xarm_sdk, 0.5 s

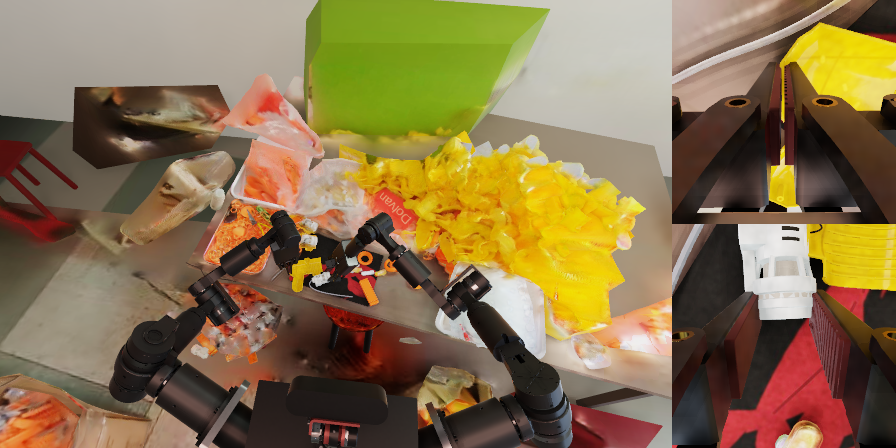R 489 65 29, 4 31 -95, 93 34 15, 30. L 491 223 27, 0 1 -100, 51 -86 -1, 1. Camera -108 8 1295, 55 4 -84, 10 -99 2
right.set_servo_cartesian([488.6, 65.2, 28.5, 171.0, -16.0, 112.6])
right.set_gripper_position(294)
left.set_servo_cartesian([490.7, 222.6, 26.9, -179.7, -0.3, 30.9])
left.set_gripper_position(15)

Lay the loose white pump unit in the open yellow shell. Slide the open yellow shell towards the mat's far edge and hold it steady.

right.set_servo_cartesian([491.5, 70.3, 64.1, 171.3, -15.9, 110.6])
right.set_gripper_position(185)
left.set_gripper_position(0)
